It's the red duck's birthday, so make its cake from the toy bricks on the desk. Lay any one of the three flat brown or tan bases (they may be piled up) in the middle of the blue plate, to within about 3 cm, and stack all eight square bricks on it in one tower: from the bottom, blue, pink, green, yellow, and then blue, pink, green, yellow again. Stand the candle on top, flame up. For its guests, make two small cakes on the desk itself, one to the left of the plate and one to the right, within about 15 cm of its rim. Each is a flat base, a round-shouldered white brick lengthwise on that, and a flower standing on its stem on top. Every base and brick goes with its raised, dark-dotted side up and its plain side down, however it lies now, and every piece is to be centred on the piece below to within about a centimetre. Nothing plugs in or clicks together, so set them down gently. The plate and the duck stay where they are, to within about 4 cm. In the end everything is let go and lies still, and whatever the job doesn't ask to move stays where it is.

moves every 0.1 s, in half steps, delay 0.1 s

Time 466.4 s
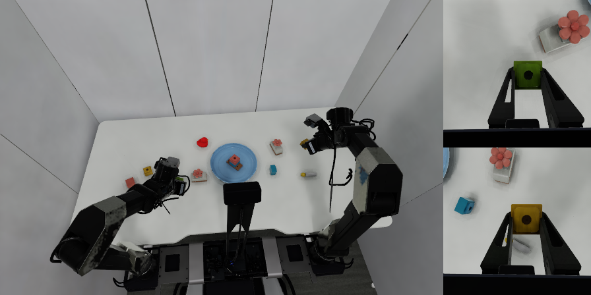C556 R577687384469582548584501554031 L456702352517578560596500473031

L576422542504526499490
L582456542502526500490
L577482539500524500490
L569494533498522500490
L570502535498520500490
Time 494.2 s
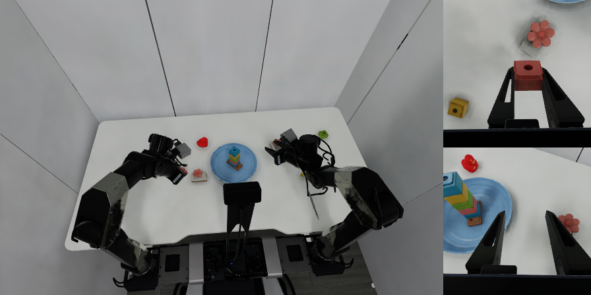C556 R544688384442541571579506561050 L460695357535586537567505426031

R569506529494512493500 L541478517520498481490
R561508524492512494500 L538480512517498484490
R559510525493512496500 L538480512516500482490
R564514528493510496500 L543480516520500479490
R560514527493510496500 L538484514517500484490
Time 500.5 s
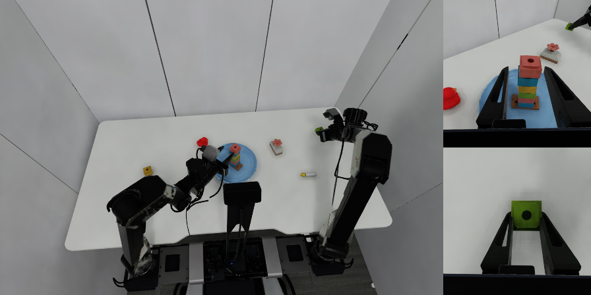C556 R603707415474571565593500537031 L502682372557514581582497443045

R435462470502484500490 L456482486490480500500
R433466471502484500490 L452490487488480501500
R431468469500484500490 L450498487488480501500
R456478480500490500490 L467494491494488499500
R458478479500492500490 L463498492492488500500
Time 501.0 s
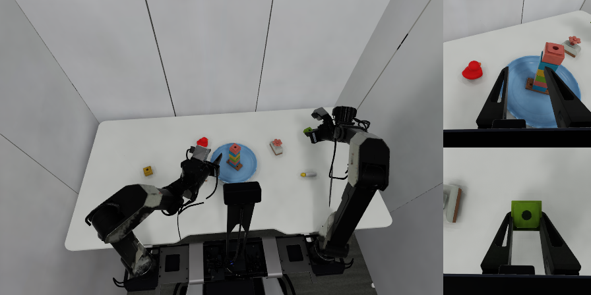C556 R587699409465571561587500549031 L490682369542524588591493459045

R446478474500490500490 L449508494488482501500
R431472469502486501490 L439508494488478501500
R456478478502490501490 L458502498494486499500
R458480477500492500490 L458504496492488502506
R448478473500490500490 L446512496488482501506
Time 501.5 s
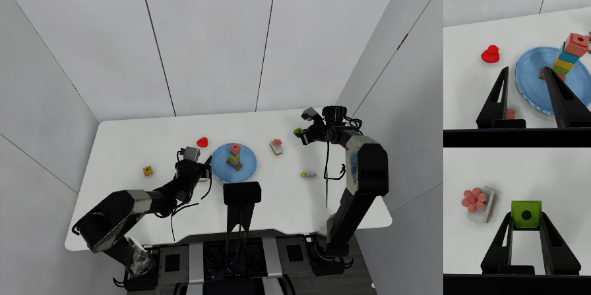C556 R575695403460571559583500556031 L480684368530533589595490471047

R431470469500486500490 L433512495488478501500
R456480480500492500490 L456504498492486502500
R456480480502492500490 L456508496492484502500
R449476475502492500490 L444514497490480500500
R432470467502486501490 L434516497488478501500
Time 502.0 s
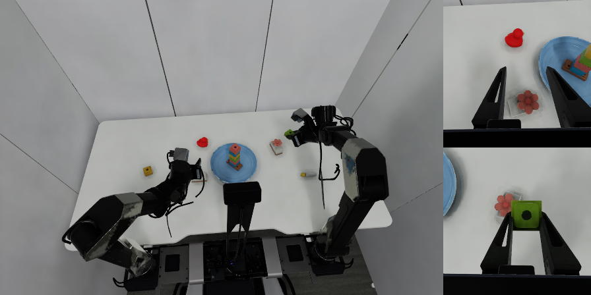C556 R563691398456571555578501562031 L468689366517543589599490486051

R456478480502490500490 L454508499492486502500
R456480480500492500490 L456510498492486502500
R447478476500492500490 L444516497488480501500
R431472469502488501490 L431520496486476501500
R456478480502492501490 L454510499492486502500
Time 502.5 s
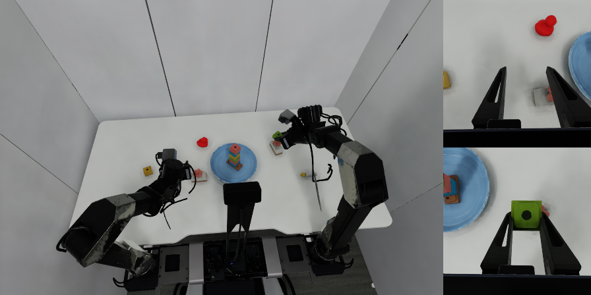C556 R549686392452571551573501569031 L455694365502553585600491503051

R458480479502492500490 L457510500494486501505
R447478476500492500490 L444516497490480500505
R431472467500488502490 L433522495486476501500
R456480480502492500490 L454512499492486500500
R456482480502494500490 L455512500492486500500
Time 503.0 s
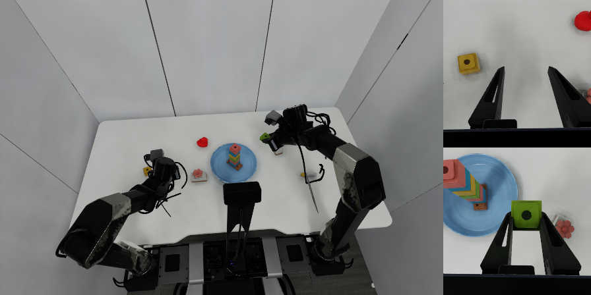C556 R536682386448571547567501574031 L442698364489560579598493518055

R447480476500494500490 L442520497488480503500
R438480472500490500490 L438524498486478503500
R461488483 L461514501492486500500
R470494487 L467512502494488499500
R472494488 L465512500492488500500
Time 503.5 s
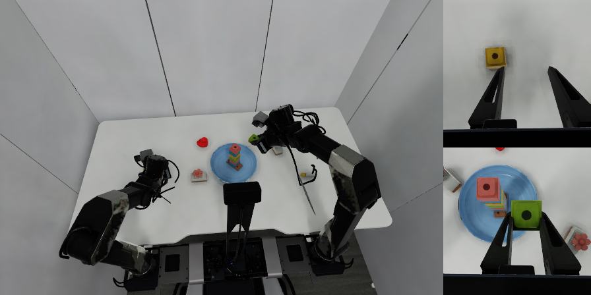C556 R526678381446571545564500577031 L431702363479566572595497531055

R470492487 L465514500492488502500
R474494488 L471510501494490501500
R479496491 L478508501496492501500
R486500493 L480506501498494500500
R491506496 L484506502
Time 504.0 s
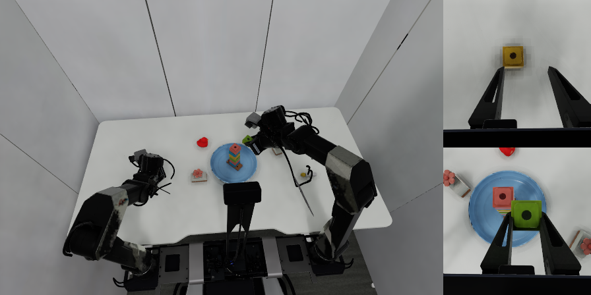C556 R520676379446571545564500577031 L425705363473570566592499538055

R493508498 L484506502498496500500
R493508498 L484508500
R491508498 L484506500
R496506499 L490504500
L494500501
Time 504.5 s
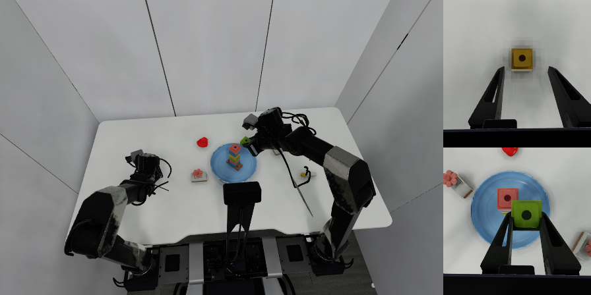C556 R518677378446571545564500577031 L422706363471570565591499541055

hold
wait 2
R486502501 L495508505
R471504501 L494516510500502500500
R459510500500498500490 L490526511
R457512500502496501490 L491530513
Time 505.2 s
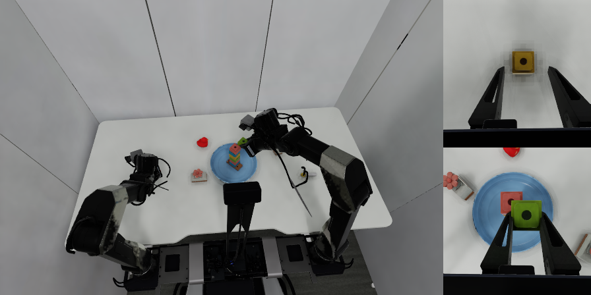C556 R515678378446572545564500577031 L421708364472570566592499540055

R465516500 L491530514
R475520500 L493530514
R489522498 L493526512
R497520497 L494524510
R500512498 L494518508
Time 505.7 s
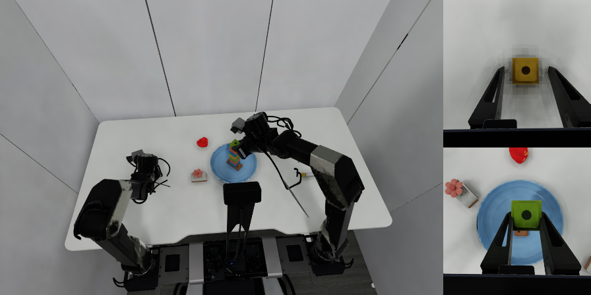C556 R508682378445570545563500578031 L419714368472570566592499540055

L495516505
R500500500500500500516 L497510503500500500463
R500500500500500500516 L498506500500502500463
R500500500500500500511 L500502500500500500476
L500500498498500500488
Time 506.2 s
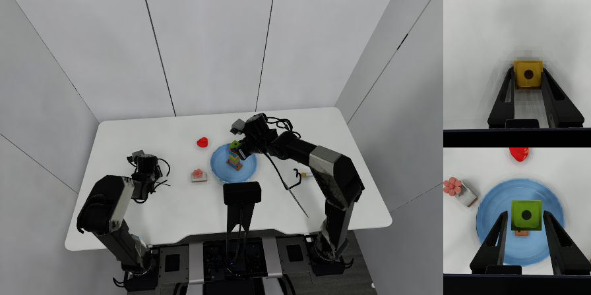C556 R508683378445571545563500578045 L418716369472570566592499540031

L500500500498500500488
L500500498500500500488
hold
R507486494 L500486500
R512474491 L500472500
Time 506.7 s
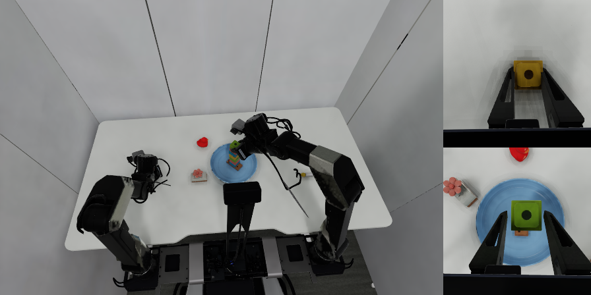C556 R509683378445571545563500578046 L418716369472571565592499539031

R518458488499496496500 L513462501500514500490
R521446487499492494500 L525454509504526499490
R538456489497488488500 L541450509504530499490
R553470491495482481500 L553446508504532499490
R538482497497490488500 L541460509506522499490
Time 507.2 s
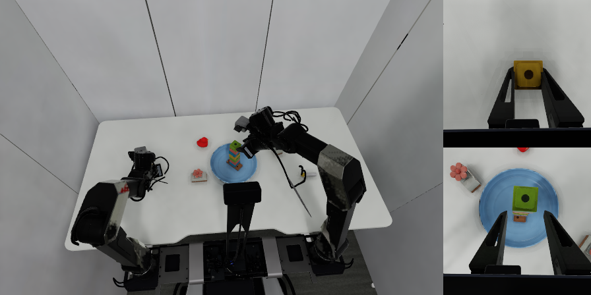C556 R515676374448577538556497583046 L424709368484572567597500523031

R539496499495492489500 L543464508506522499490
R555512491493484481500 L559464506502528500490
R550508496494490485500 L553466506502524500490
R550510496495490487500 L555462507504524501490
R558516494494484483500 L563460507502528501490
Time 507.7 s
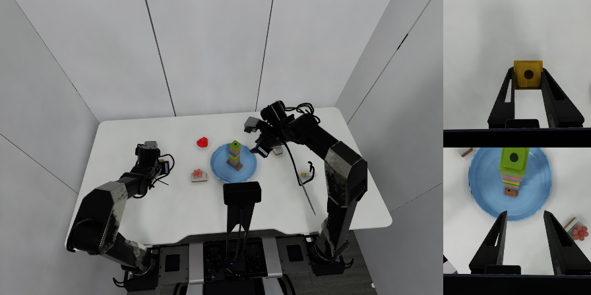C556 R526676372455584529546493589046 L435702370498572570600500504031

R556518495494490485500 L560462508504526499490
R554520495494490485496 L560464508503524497490
R562524491493486481500 L565464505502528500490
R560522492492490483500 L563464507502526500490
R560524492492490485500 L565466507502524500490
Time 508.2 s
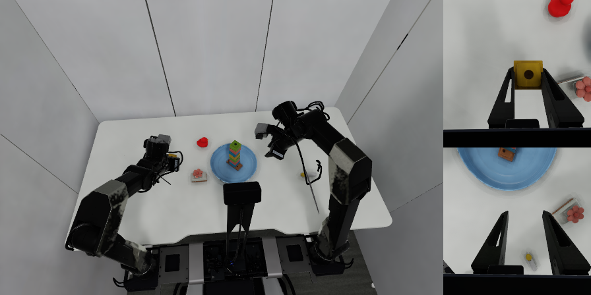C556 R540681371465591520532491594043 L449693371513571569598500482031

R564530493494486483500 L569466506502528500490
R562528493494488483500 L569468506502528500490
R562528491492490483500 L567468507502524500490
R564530491494488483500 L574468507500526500490
R564530491494488483500 L574468507500526500490
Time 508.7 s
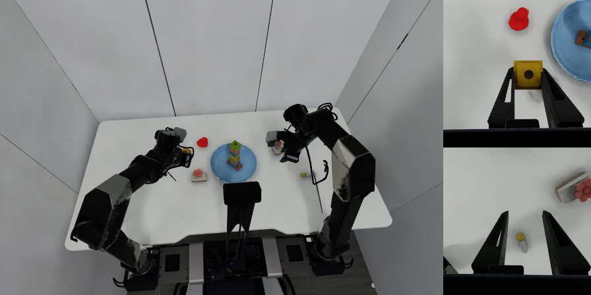C556 R552688369476596513520492598043 L463686372526571566593500464031

R563530489494488483500 L574468507502524500490
R566530491494488483500 L575468505502526500490
R564530491494488483500 L573470505500526500490
R562530491494490483500 L572470508500522500490
R556528493494490485500 L570474508500518500490
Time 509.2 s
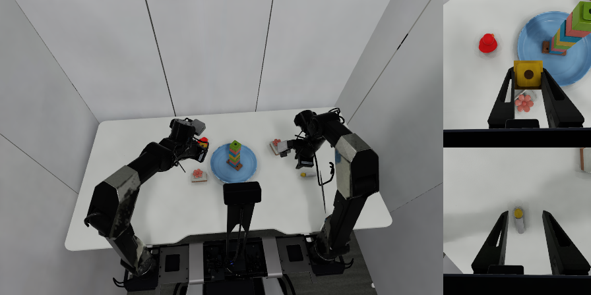C556 R570697367492600505505496600043 L481678373540571558583500444031

R548524493495490489500 L563478506500516500490
R528514495497496495500 L540488503500512500490
R524512496499498494500 L533490502
R526514498498494492500 L533490502
R526514496496494493500 L535488502
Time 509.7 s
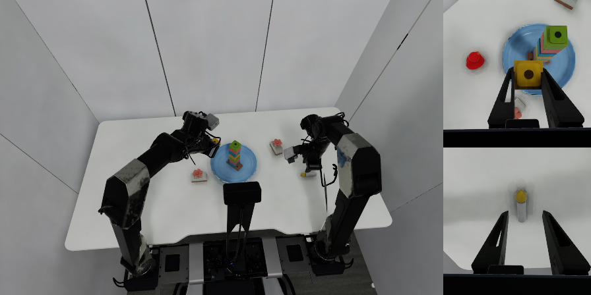C556 R579702366500600501497499600043 L492674374545571554577500436031

R520510497499496494500 L529492501
R516508498 L523494501
R510504500 L516496500
R510504500500498498500 L512500499
R512506499 L512502499
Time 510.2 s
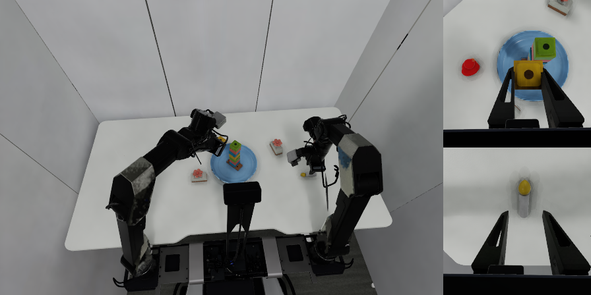C556 R583704365504600500494500600043 L496672375545571554577500436031

R514506499 L514504499
R516506498 L515504501
R510504500 L510502500
R506500499 L506500501
L506496499
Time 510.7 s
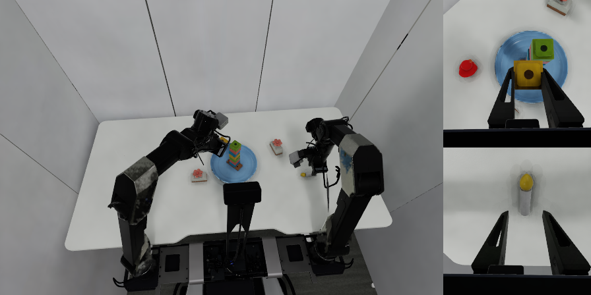C556 R585706365505600499494501600043 L498673375545571554577500436031

L506496499
L506498499
L504498499
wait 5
R499510502 L515502505
R499518502 L531504509
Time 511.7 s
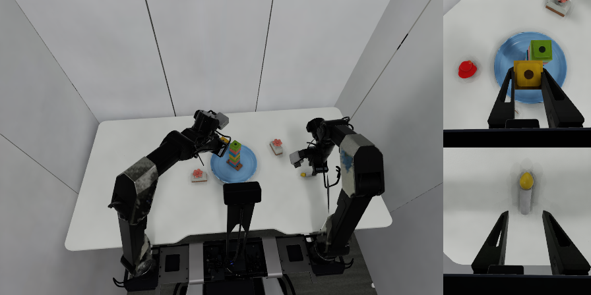C556 R585706365504600500494500600043 L499673375545571554577500436031

R498526500 L544510514
R500532500 L549516515
R500534498 L542522513498500500490
R500532498 L535526510
R500528498 L518526506
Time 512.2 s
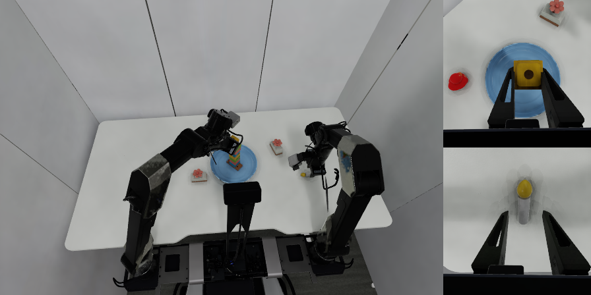C556 R585711366504600501494499600043 L508675378546570554577499436031

R500526498 L507522502
R501520498 L498514500
R501518498 L498504499
R500512500498500499460 L498498500500500500516
R500506498498500499460 L498498499500500500516
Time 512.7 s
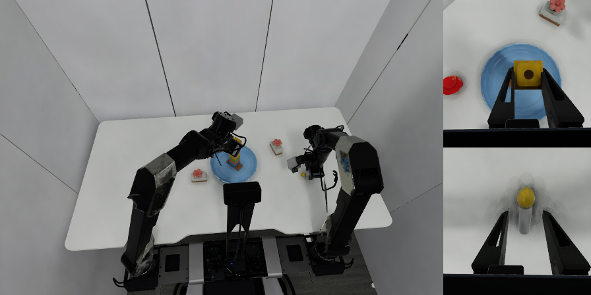C556 R585716366505600501494499600035 L510679379546571554577499436033

R498504499498500499473 L498498500500500500511
R500502500498500500488 L498498500
R498502500498498500488
R498504499498500500488
hold
R500486500 L495492495
R500470500 L492484492
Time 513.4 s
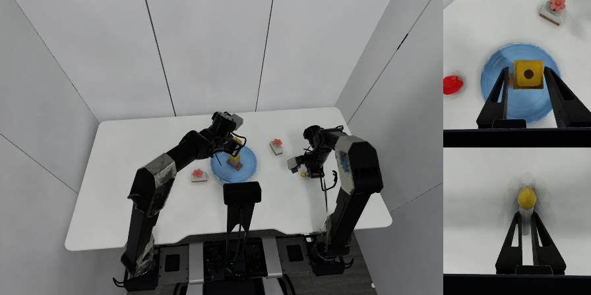C556 R586716365505600500494500600013 L510679378545571554577499436045

R485456514506504509490 L491470488
R471450525512508516490 L489462488
R457454537516512523490 L487466487507500494500
R448460541517514529490 L484472485512500489500
R446468542516512531490 L472478478517500486507
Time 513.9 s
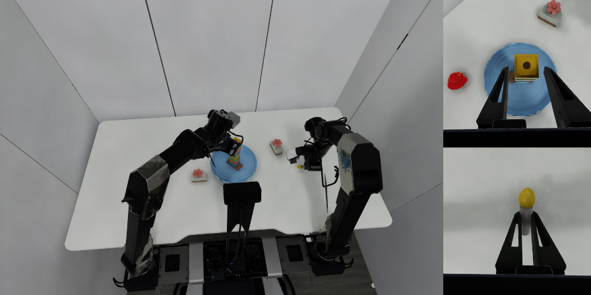C556 R579707370493600505501495600013 L508673376547569555577499436045

R444470542516510531490 L463480474519500485507
R444470540516510533490 L453482468519500483512
R443472538514510534490 L450480471521500483509
R445468536512508534490 L446484470521500483513
R443466536510506535490 L447488469521500483509
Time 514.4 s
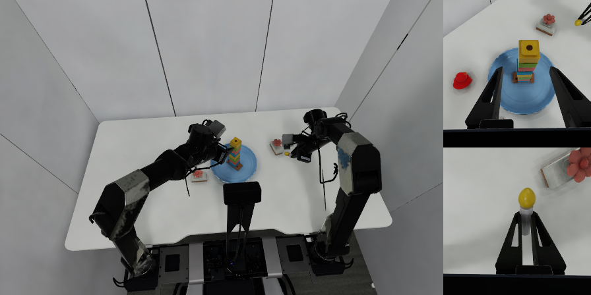C556 R565700380465592519515486598013 L500669370556552565576499435061

R444464534510504535490 L446490470521500483513
R444464532508502535490 L446492470521500483509
R446460525506500535490 L446494470521498485512
R446458523506500535490 L446496470521498485509
R449456518506498535490 L446496470521500483511
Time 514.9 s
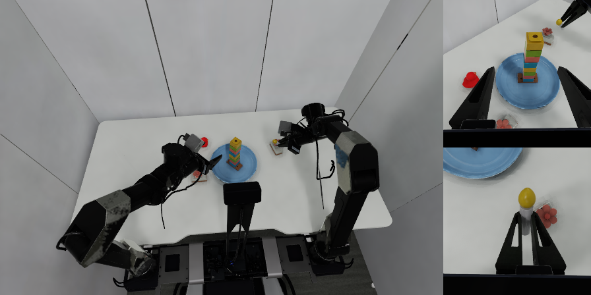C556 R551691388438574526523486596013 L488668363562531572576499435081

R448454514504496536490 L444498470521498483507
R451452510503494536490 L446500472519498485500
R454452507502490534490 L450500473517498486500
R457452500502488534490 L458500479516498488500
R458452498500486535490 L463502482514498489500
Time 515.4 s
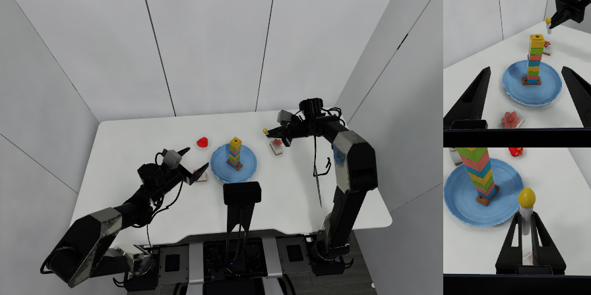C556 R538679391416550523522492597013 L477667356566510575575500434089

R463452490500484533490 L471504489507498494500
R466454488499482529490 L477506491503498497500
R481474490500488516490 L486500495
R485476487499488515490 L493500498
R482470484498486519490
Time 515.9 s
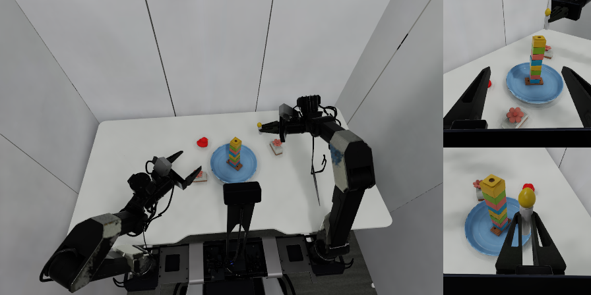C556 R530669388405528511511497599013 L472667353566503575575500434089

R482472486500486518490
R488478484499486515490
R490484486498488511490
R493486487498490509490
R493486487500490508490
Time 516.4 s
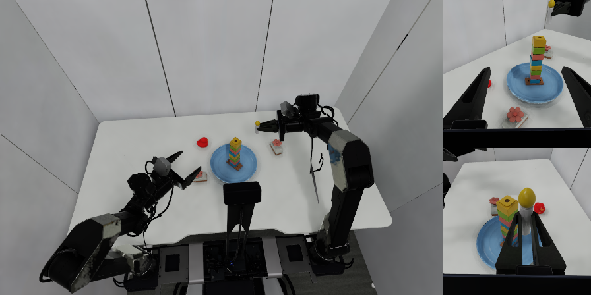C556 R527664385401515500500500600013 L471667353565503576576500434089

R493486489500490508490
R496490493499494504490
R496500493499494504490
R495504489501492506490
R498506492
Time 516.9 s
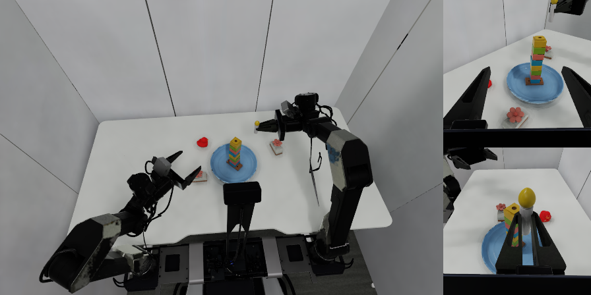C556 R526662383401510493493500600013 L471667353565503576576500435089

R499504496
hold
hold
R500496498
R500496498
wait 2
R485500495
R469502491
R455504484
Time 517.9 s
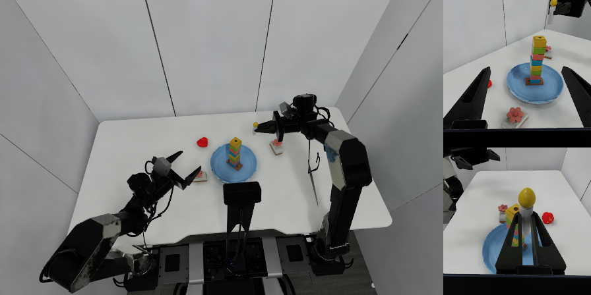C556 R524663382401509491491501600013 L471667353565503576576500435089

R448502480
R446504480500500502490
R446506480
R457514484
R466518488
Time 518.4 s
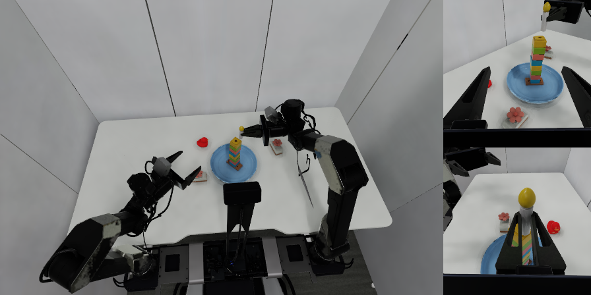C556 R512664378401508492492500600013 L471667353565503576576500435089

R483522496
R494522499
R499516502
R499508502
R500502502498500500516
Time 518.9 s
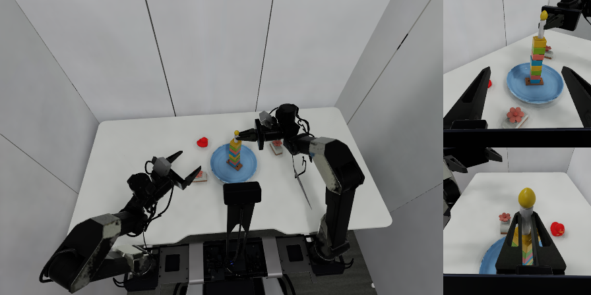C556 R509667377401508491491500600013 L471667353565503576576500435089

R500502502500500500516
R500504502500502500512
hold
hold
hold
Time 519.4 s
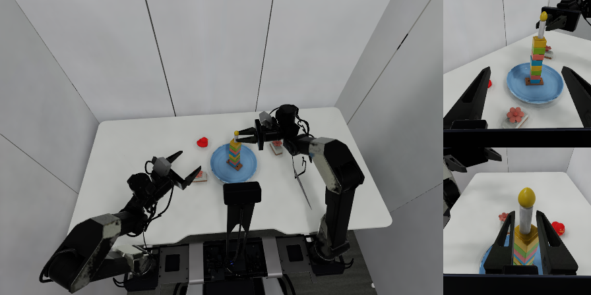C556 R508668377401508491491500600028 L471667353565503576576500435089

hold
R515490503
R530482503
R542474504500506500500
R549466501502510501500
R557474488504522501513
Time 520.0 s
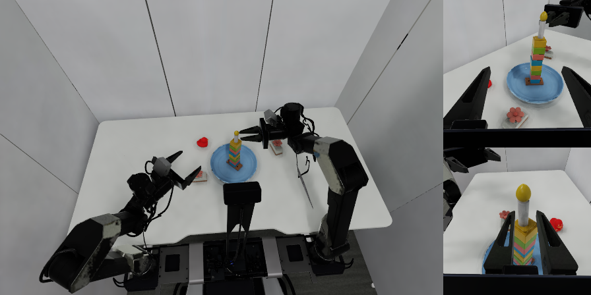C556 R514666378401508494494502600028 L471667353565503576576500435089

R561486479502534501513
R564494466503538503524
R567498461503536503518
R566504459502536501525
R566504458502538501517
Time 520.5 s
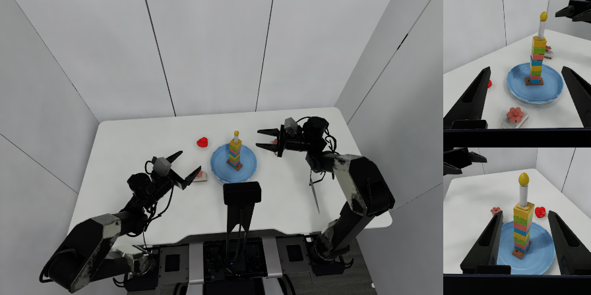C556 R529664373403507523523501597060 L471667353565503576576500435089

R563506454503538503525
R556506458503534503518
R538504468502522501509
R531502476502518501500
R530502480502518501500
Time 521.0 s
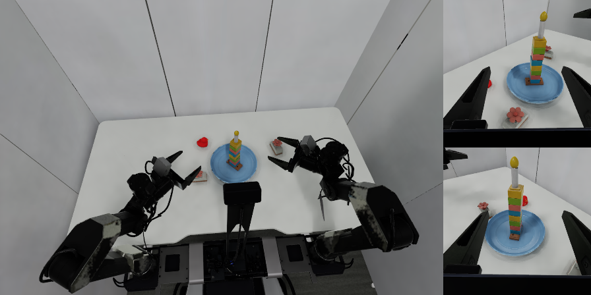C556 R541666365413505549549500587089 L471667353565503576576500435089

R528502479502516501500
R523500482502512501500
R517500486500510500500
R514500489500508500500
R513500487502506501500
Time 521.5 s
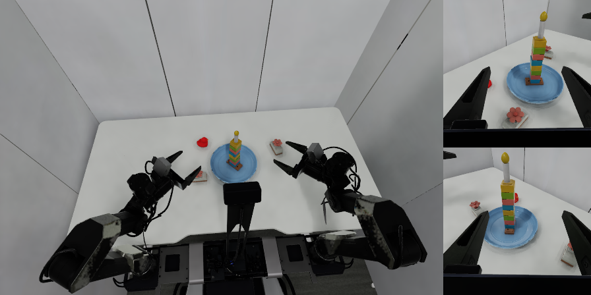C556 R547667362419504559559500581089 L471667353565503576576500435089

R514502489502506501500
R514500490500506500500
R512498491500506500500
R507498494
R503498495
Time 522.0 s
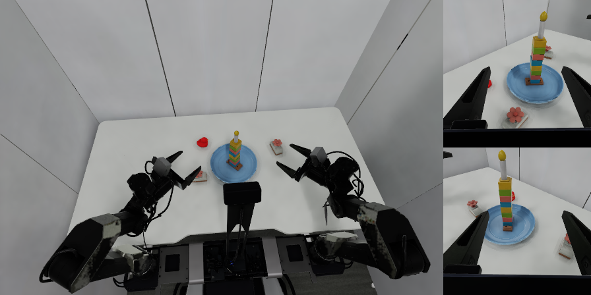C556 R549668360422504562562500578089 L471667353565503576576500435089

hold
hold
hold
hold
hold
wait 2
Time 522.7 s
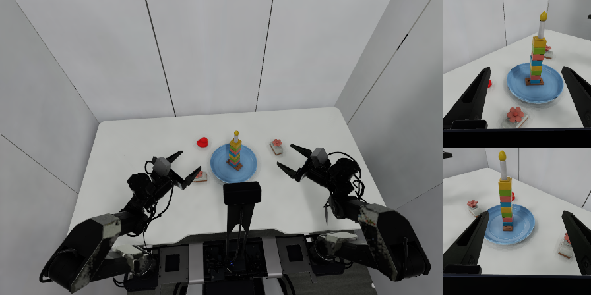C556 R549667360422504563563500578089 L471667353565503576576500435089

hold
hold
hold
hold
hold
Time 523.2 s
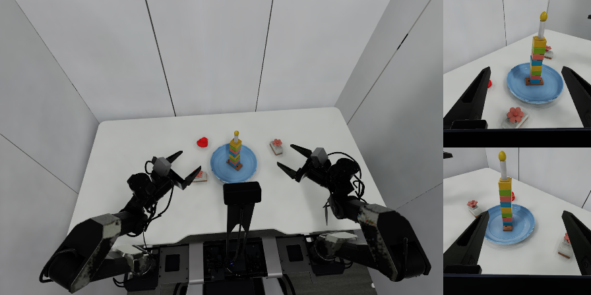C556 R549667359422504563563500578089 L471667353565503576576500435089

hold
hold
hold
hold
hold
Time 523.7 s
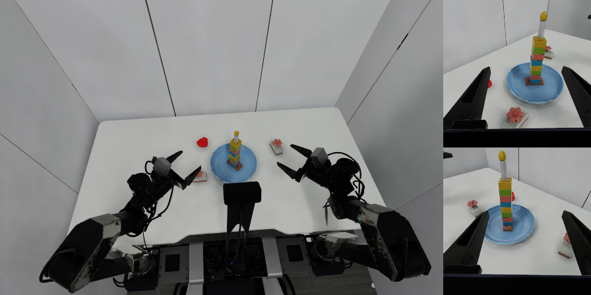C556 R549667359422504563563500578089 L471667353565503576576500435089

done
